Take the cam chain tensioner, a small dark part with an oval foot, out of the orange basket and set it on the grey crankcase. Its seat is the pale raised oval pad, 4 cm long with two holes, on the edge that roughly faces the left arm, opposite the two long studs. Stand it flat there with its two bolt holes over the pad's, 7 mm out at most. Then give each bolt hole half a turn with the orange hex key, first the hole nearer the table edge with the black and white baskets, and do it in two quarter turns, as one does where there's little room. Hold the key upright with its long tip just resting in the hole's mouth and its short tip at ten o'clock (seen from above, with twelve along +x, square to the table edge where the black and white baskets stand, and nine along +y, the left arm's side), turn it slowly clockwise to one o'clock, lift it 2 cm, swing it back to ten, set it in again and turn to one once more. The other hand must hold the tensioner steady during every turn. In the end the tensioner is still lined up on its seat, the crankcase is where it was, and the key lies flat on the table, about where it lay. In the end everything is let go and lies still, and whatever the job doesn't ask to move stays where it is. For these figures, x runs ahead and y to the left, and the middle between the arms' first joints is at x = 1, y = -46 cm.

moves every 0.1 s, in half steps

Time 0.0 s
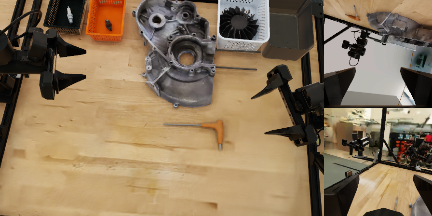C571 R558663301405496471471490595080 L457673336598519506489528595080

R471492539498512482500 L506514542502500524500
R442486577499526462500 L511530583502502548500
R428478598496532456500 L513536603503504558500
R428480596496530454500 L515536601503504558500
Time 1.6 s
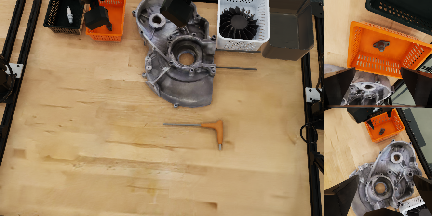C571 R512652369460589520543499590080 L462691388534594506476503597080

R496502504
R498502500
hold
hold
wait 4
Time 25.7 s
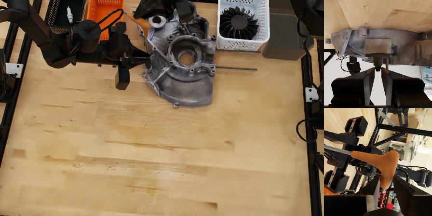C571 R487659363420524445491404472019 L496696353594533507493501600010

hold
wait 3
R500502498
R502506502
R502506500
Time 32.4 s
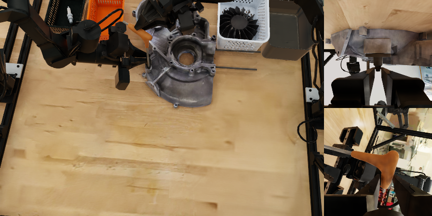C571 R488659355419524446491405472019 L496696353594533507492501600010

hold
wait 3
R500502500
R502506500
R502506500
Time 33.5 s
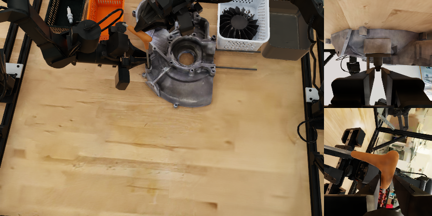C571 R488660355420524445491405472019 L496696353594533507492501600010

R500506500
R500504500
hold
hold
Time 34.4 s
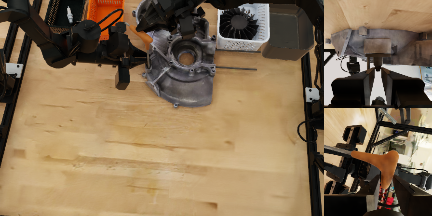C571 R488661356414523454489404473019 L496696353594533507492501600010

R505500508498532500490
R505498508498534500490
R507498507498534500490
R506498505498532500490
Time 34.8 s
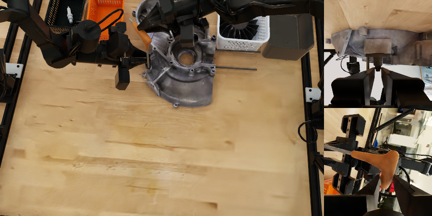C571 R490661357406523474483404476019 L496696353594533507493501600010

R506500505498532500490
R506498505500532502490
R506498505498534502490
R506498503498534502490
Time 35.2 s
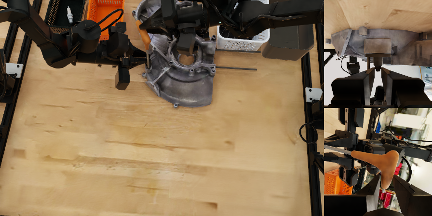C571 R491661359403523496478405480019 L496696353594533507493501600010

R508498503498534500490
R508500503498532500490
R508498503498532500490
R508500503498534500490
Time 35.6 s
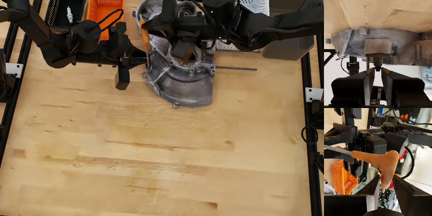C571 R493661359405524518473405486019 L496696353594533507493501600010

R510500503498534500490
R510502503498532500490
R510500503498532502490
R508500501498534502490
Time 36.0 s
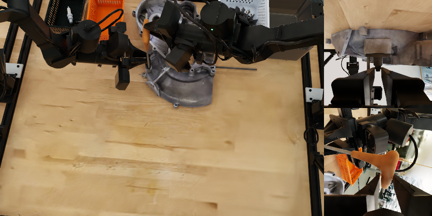C571 R495661360411524539471405491019 L496696353594533507493501600010

R510500499498534500490
R510500499498534500490
R508500499498534500490
R508502499498532500490
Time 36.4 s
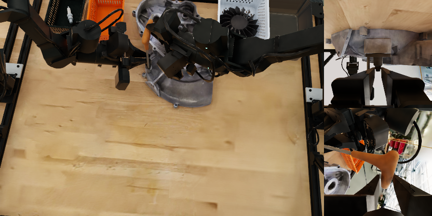C571 R497661359423524559469405498019 L496696353594533507493501600010

R508500497498532500490
R510502497498534500490
R510502497498534500490
R508502497498532500490
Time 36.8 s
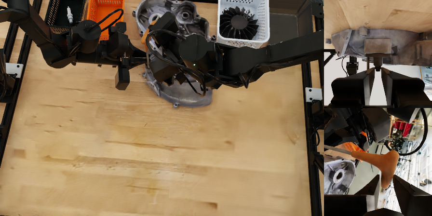C571 R499661359436524573469405504019 L496696353594533507493501600010

R506500497498526502490
R506502497498520500490
R504492498500510500490
R502480500
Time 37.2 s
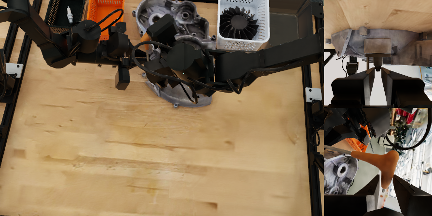C571 R500660358447524581471405509019 L496696353594533507493501600010

R498472502500496500490
R498466500500492500490
R492474505502466500490
R484486505504442500490
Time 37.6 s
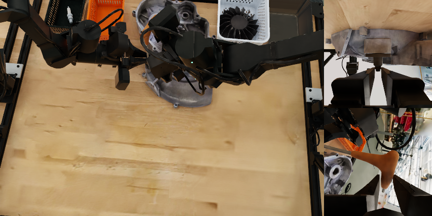C571 R499655359435524573470405504019 L496696353594533507493501600010

R480494506506426499490
R478496500506420499490
R480496498506420499490
R480498496506420497490
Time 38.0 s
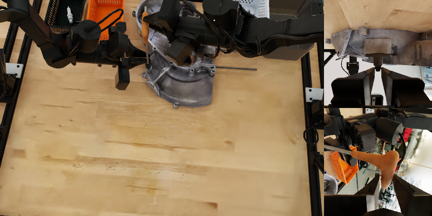C571 R494654360407523529472405489019 L496696353594533507493501600010

R481498490506420497490
R481500490504420498490
R483502487504418498490
R485502485504418500490
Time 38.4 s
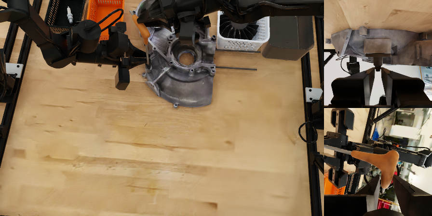C571 R489654358406523475482404476019 L496696353594533507493501600010

R491506485504432500490
R493512487502446500490
R495520490500468498490
R497524494500480500490
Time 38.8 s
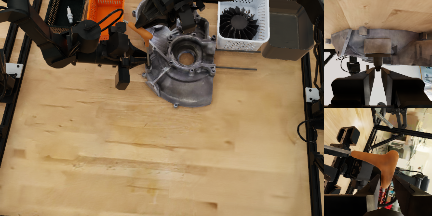C571 R488657355419523446491404472019 L496696353594533507493501600010

R498518498500492500490
R498506500
R500500500
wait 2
R502502500
R502504502
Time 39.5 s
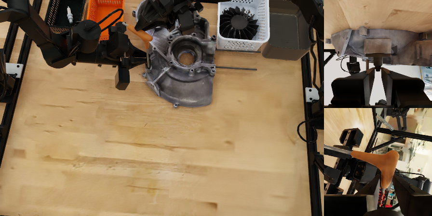C571 R488659355420523444492404472019 L496696353594533507493501600010

R502506500
R500506500
R500506500
R498504500
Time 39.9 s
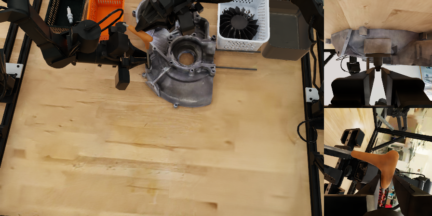C571 R488660355420523444492404472019 L496696353594533507493501600010

R500506500
R500508502
R500504500
hold
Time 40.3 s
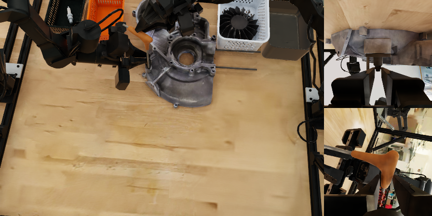C571 R488661355420523444492404472019 L496696353594533507493501600010

hold
hold
R500500502500506500490
R502500504500512500490
R503500506498524500490
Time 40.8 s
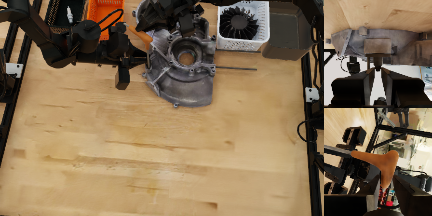C571 R488661356418523447491404472019 L496696353594533507493501600010

R503498508498530502490
R505500508498534502490
R507500507500532500490
R506496505498532500490
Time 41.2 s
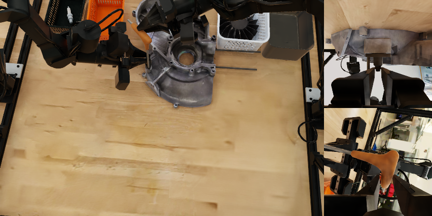C571 R489661357408523469485404475019 L496696353594533507493501600010

R506498505498534502490
R506498505498534502490
R506498505498534500490
R506498505498532500490
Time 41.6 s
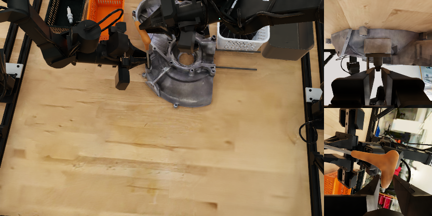C571 R491661358403523491479405479019 L496696353594533507493501600010

R508500505498532502490
R508498505498532502490
R508498503498534500490
R508498505498534500490
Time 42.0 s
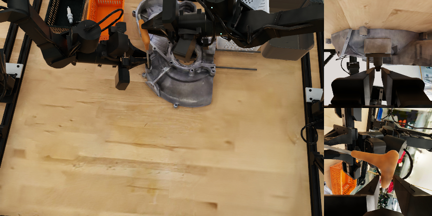C571 R493661359403523510475405483019 L496696353594533507493501600010

R508500503498534500490
R508500503498534502490
R508500501498534502490
R508500503498534500490
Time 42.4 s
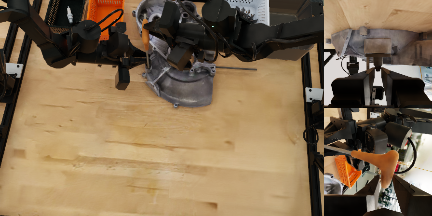C571 R494661359408523532472405489019 L496696353594533507493501600010

R508500501498532500490
R510500501498532500490
R510498501498534502490
R508498499498534502490
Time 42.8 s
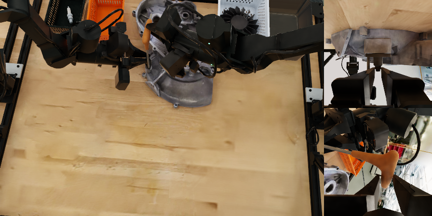C571 R497661359419523554470405496019 L496696353594533507493501600010

R508500499498534500490
R508500499498534500490
R510500499498532500490
R508500497498532500490
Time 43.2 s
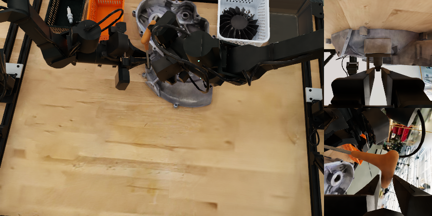C571 R499661359433523571470405503019 L496696353594533507493501600010

R508502497498534500490
R506500497498528500490
R506500499500520500490
R504500500500510502490
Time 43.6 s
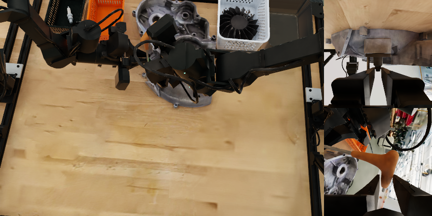C571 R500661358446524581470405508019 L496696353594533507493501600010

hold
hold
hold
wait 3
R500488500
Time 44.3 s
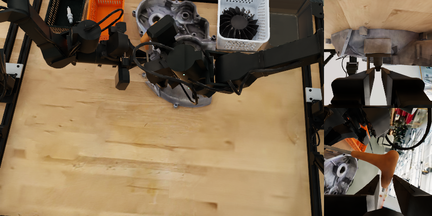C571 R500661358447523582471405508019 L496696353594533507493501600010

R500480500
R502464500
R502452500498500500490
R513448489483498509490
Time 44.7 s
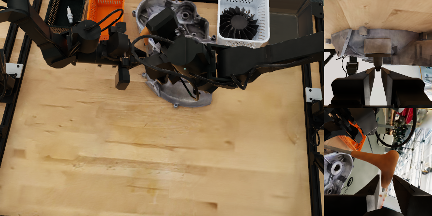C571 R500653358447524581471405510019 L496696353594533507493501600010

R524450480469496519490
R541468460446494529490
R550484450431496536490
R557506437419502535490 L500500500500500500514
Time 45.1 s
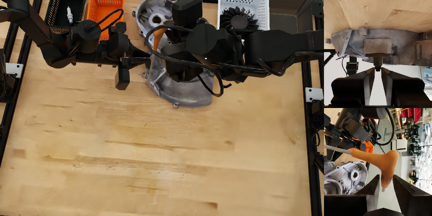C571 R509648350440542568491412546019 L496696353594533507493501600011

R556522431416506531490 L500500500500500500508
R558538427416514523490 L494494499500500500518
R556548425413520519490 L488492499500500500511
R554558425413528513490 L474482498500500500508
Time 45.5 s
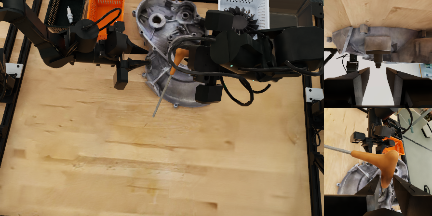C571 R520655334439565545513453587019 L495694353594533507492501600029

R554566425414532509490 L464472497
R552572425418538501490 L453458494498500502505
R550578428419542495490 L447448492
R544580432423546490490 L445436495500500500508
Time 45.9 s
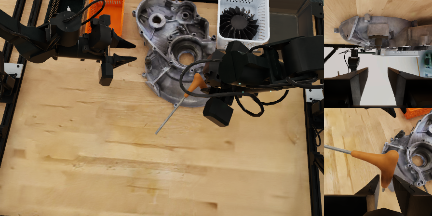C571 R531669319449583520542504591019 L485685352594533507492502600035

R543582436425550486490 L443430495500500500506
R539584442428554480490 L466458497
R539586444432556476490 L488488499
R536586453437560471490
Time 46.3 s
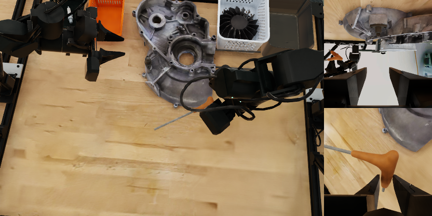C571 R539685307464593495576532557019 L480678351594533507492502600039

R530584457439560467490
R525580468447554466490
R524578474457548468490
R517568483472532478490
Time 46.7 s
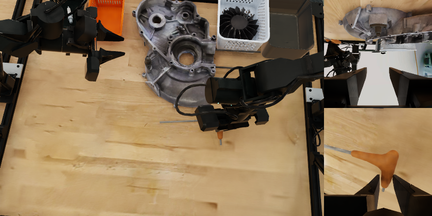C571 R544701301479595476596524514019 L480678351594533507492502600039

R511562489485518487490
R506546496494508497490
R502534500
R502518500
